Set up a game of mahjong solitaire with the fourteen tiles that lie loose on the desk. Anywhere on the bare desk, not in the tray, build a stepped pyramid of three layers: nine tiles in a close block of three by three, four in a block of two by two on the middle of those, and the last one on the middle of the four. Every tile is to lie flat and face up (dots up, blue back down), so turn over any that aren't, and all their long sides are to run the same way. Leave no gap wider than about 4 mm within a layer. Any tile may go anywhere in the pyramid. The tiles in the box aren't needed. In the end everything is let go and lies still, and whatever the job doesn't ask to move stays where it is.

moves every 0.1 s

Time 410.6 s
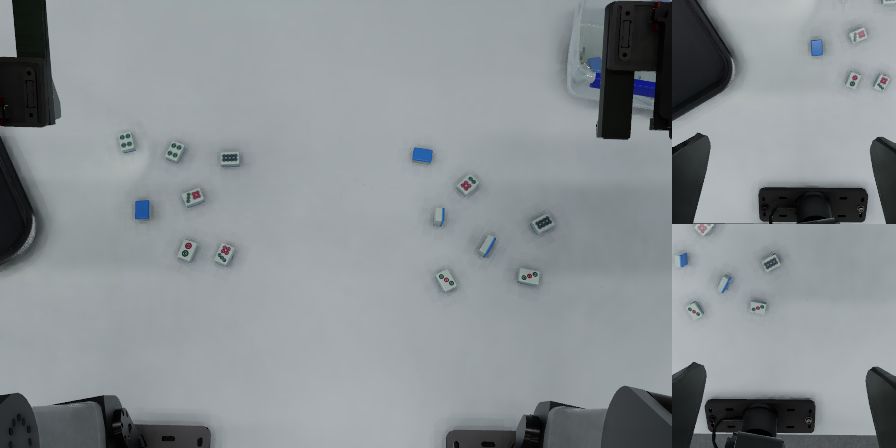C571 R569645322501591542600500496087 L431640326501586550600500498087

R496499500503497500500 L500499500504500501500
R493498500507493501500 L501498501507500501500
R491511500504489500465 L504510501507501501460
R488520500503484499465 L507518501507502502460
R484538502496479499479 L512532500504504502468
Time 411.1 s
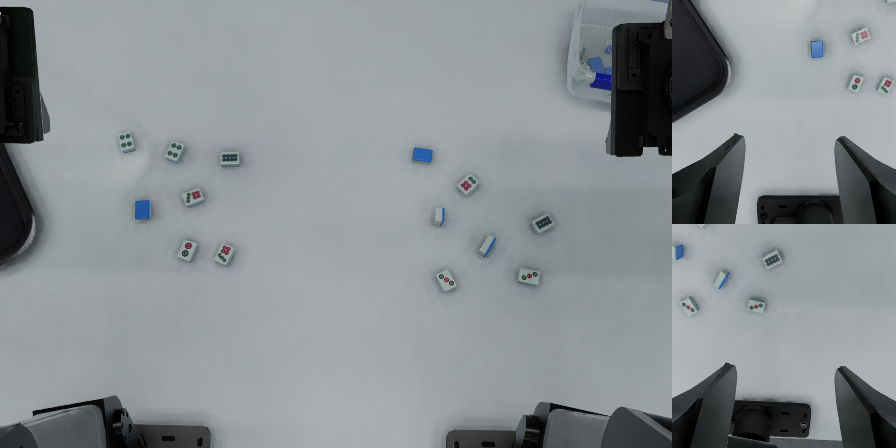C571 R568651321499592540600500503053 L432647325502586551600500496046

R479552505490474499500 L516541503503506501491
R479557504488472496500 L518548504501506501495
R481560503487471494500 L519551504501506501500
R482561501486471492500 L521551504501506502500
R484560500486471490500 L521552503501506502500
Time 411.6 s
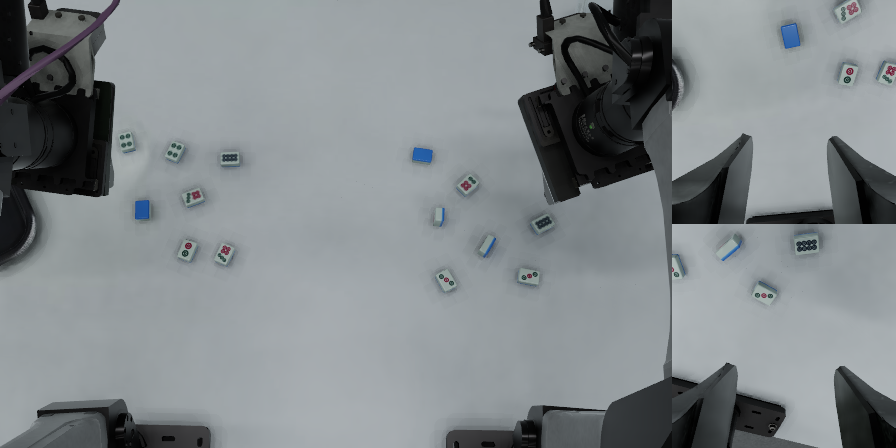C571 R559676320492598518593501536053 L441673322507591542599499485040

R484558499487470489500 L521555503499506502500
R484556497487470489500 L520559502497505502500
R485551496487471488500 L521555501496505502500
R485548495486471487500 L521553500495505502500
R486542494487472486500 L520546499496505502500
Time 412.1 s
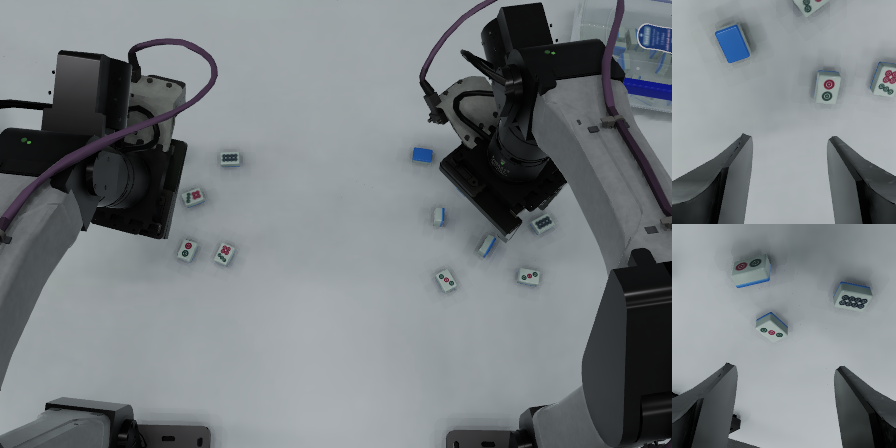C571 R551696318500600500577500564053 L449695319510594532597499475040

R487538492487473486500 L519541497496505503500
R489532492489476488500 L520534496496506500500
R491528492490479491500 L521530495495506498500
R496522492492485493500 L514524495496503498500
R500518491493490495500 L509521495497502498500
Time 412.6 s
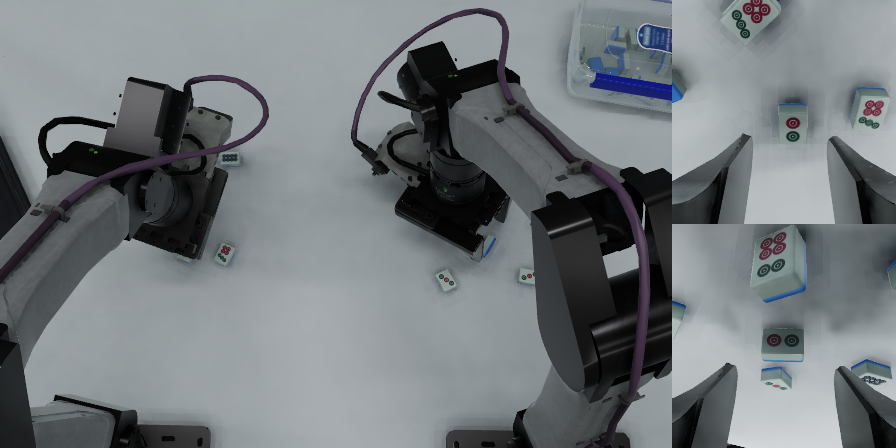C571 R543710317513599490556501583053 L456709317511596525594498466040

R502511494496496496500 L503514497499500500500
R502507496498499497500 L498509498499499502500
R502506496498500497500 L499507499
R502507493498500496500 L499508497499498502500
R503506491496500496500 L499507495498498502500
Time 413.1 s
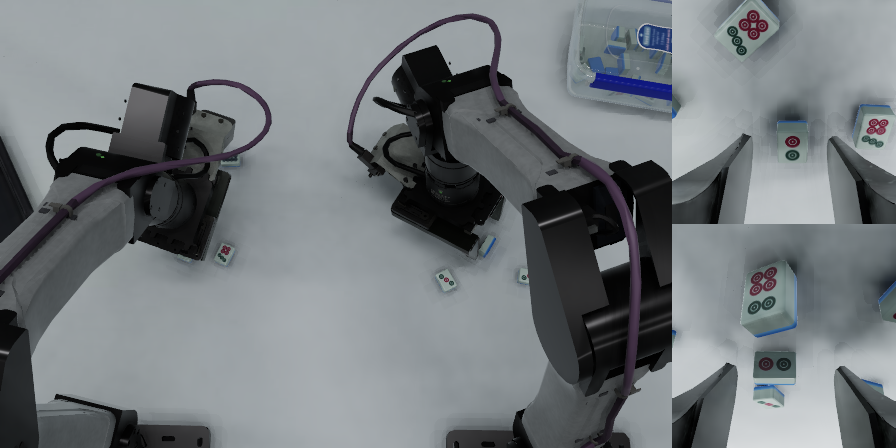C571 R543713319513599492554500584053 L456712318511596526594498466040

R503505490496500496500 L499506494498498502500
R504503490496500496500 L499505495498499502500
R504502490496500496500 L499505494497499502500
R504502489495500496500 L499505494497499502500
R504501489495500496500 L498504493497499502500
